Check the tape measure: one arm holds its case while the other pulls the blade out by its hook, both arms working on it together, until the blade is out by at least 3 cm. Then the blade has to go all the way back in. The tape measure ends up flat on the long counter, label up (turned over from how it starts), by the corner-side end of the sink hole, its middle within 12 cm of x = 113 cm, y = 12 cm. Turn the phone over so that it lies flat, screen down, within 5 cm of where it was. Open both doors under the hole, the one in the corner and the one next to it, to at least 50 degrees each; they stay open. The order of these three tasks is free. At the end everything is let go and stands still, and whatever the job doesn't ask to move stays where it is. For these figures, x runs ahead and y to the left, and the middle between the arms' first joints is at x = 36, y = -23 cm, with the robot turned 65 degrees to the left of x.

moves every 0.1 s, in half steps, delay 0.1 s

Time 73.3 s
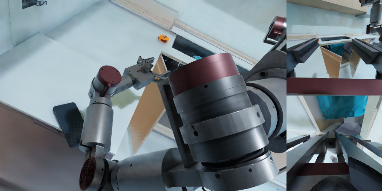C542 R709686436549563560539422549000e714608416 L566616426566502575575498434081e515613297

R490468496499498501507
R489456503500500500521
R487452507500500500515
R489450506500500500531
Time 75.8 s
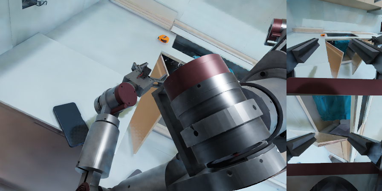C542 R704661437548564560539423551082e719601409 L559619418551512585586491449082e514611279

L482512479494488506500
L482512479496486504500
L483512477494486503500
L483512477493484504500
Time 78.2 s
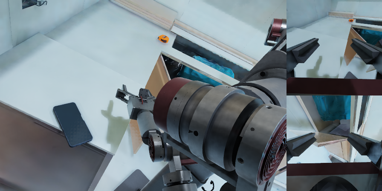C542 R704661437548564560539423551082e719601409 L539629393495537593600498506082e569602251

L487508473497490500500
L486506474497488500500
L486506474497490500500e517476480
L485506473497490500500e509478477
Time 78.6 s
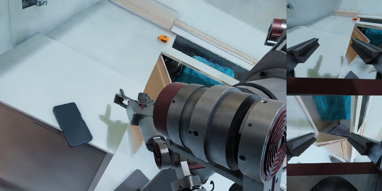C542 R704661437548564560539423551082e719601409 L535630387487539591599499515082e575597248

L486508472497490503500
L493506482497494500500
L492506483497494500500e501488487
L486506480497492500500e500484483
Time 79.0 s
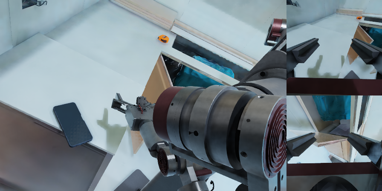C542 R704661437548564560539423551082e719601409 L533631383482540590598499520082e578593245

L486506474499494501500
L486506474500494500500
L486508474497492500500
L486508474497492500500
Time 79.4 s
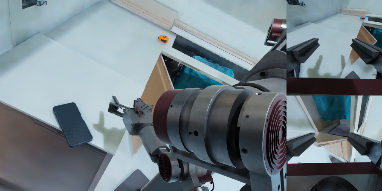C542 R704661437548564560539423551082e719601409 L530631379478540589597500524082e579589242

L485506473499492499500
L487504476499492499500
L487506479499492499500
L486508477499494499500e496486484
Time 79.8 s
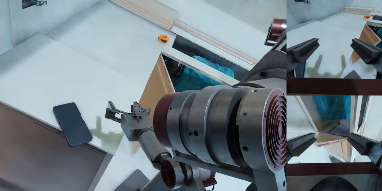C542 R704661437548564560539423551082e719601409 L527633374473542587596500530082e582585241

L485508476499494499500e492486483
L485508476497496503500
L483506474500494500500
L483506474499492499500
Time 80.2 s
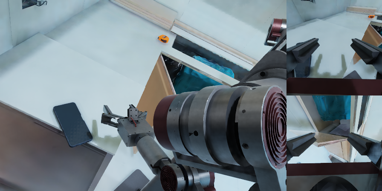C542 R704661437548564560539423551082e719601409 L523634369469542585594500534082e583582239

L485508476499492499500
L486506480499494499500e503488494
L486508480499494499500e499490490
L485508479
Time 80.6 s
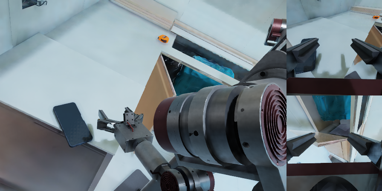C542 R704661437548564560539423551082e719601409 L520635365465543583592497539082e585579238

L485510476499496501500
L485508476500494500500e511486500
L485510476499494499500
L483510477499494499500
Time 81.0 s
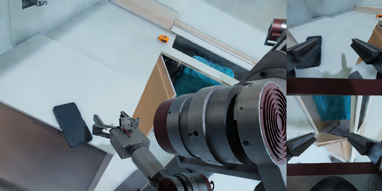C542 R704661437548564560539423551082e719601409 L517636360462543582591499542082e586577237

L483508477499494499500
L486506480499494499500
L486508480500494500500
L485510479500494500500
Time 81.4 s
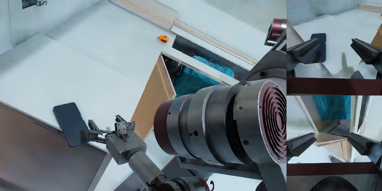C542 R704661437548564560539423551082e719601409 L513638355459544580589499546082e587575237

L485512476499494499500
L486512477
L486512477499494499500
L483512477499494499500
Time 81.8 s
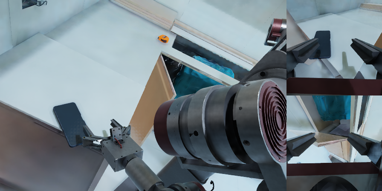C542 R704661437548564560539423551082e719601409 L510640351457545578587499549082e588574237

L485510479500494500500
L487508482499496501500
L489510483497496500500
L489510483
